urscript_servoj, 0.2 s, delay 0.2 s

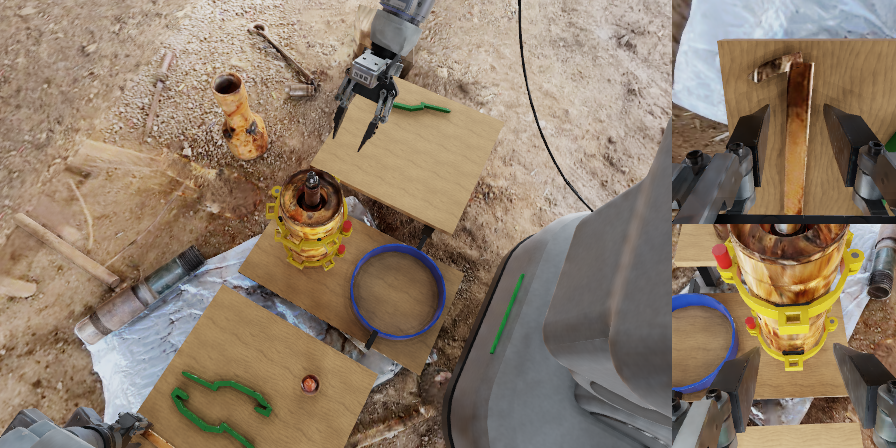R joints -16 29 -34 99 27 -14 -55, 423 -110 350, 5 68 -73, 100 0 8, 49. L joints -11 -59 134 -31 -135 39 23, 518 503 116, 0 1 -100, 1 -100 -1, 35. Camera 255 238 917, 18 -32 -93, -87 -49 0
servoj([-0.2803, 0.5117, -0.6018, 1.7278, 0.4688, -0.2446, -0.9539]) # right
rq_move(131) # right
servoj([-0.1960, -1.0211, 2.3338, -0.5354, -2.3597, 0.6872, 0.4101]) # left
rq_move(167) # left

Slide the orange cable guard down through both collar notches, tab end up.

rq_move(128) # right
servoj([-0.1756, -1.0383, 2.3739, -0.5034, -2.3999, 0.6874, 0.4344]) # left
rq_move(165) # left
